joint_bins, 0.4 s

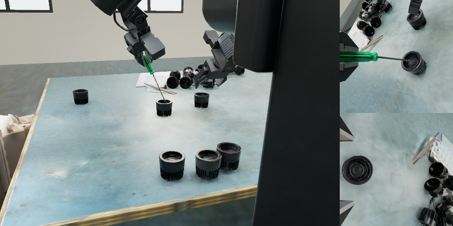R joints -26 -23 39 -73 -53 37 -26, 560 -174 95, 64 7 -77, 10 -99 0, 86. L joints -81 32 -122 -92 -38 17 -27, 545 62 202, 58 -30 -75, -10 90 -43, 17. Camera -419 270 371, 90 -28 -34, -29 -96 1

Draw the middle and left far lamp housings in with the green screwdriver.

128 128 128 128 128 128 128 210 124 130 129 124 129 126 125 0
